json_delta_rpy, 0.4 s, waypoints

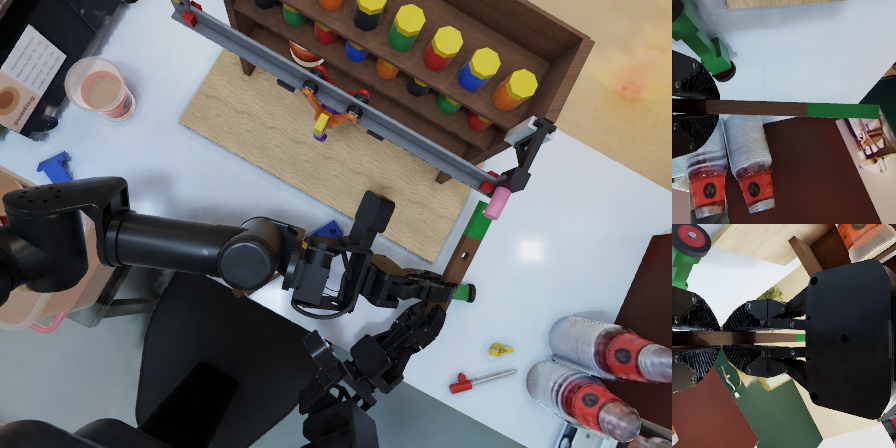R 339 -290 117, 93 -36 6, -23 -46 86, 12. L 380 -285 131, 32 -87 -38, -23 -46 86, 12. Camera 303 -47 840, 12 -4 -99, 47 -88 9

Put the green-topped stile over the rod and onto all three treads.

{"right": {"position": {"x": -0.1, "y": -0.2, "z": 0.3}, "rotation": {"roll": 0.0, "pitch": 0.0, "yaw": -0.1}, "grip": 0.24}, "left": {"position": {"x": 0.1, "y": 0.1, "z": 0.1}, "rotation": {"roll": 0.2, "pitch": 0.0, "yaw": 0.0}, "grip": 0.00}}
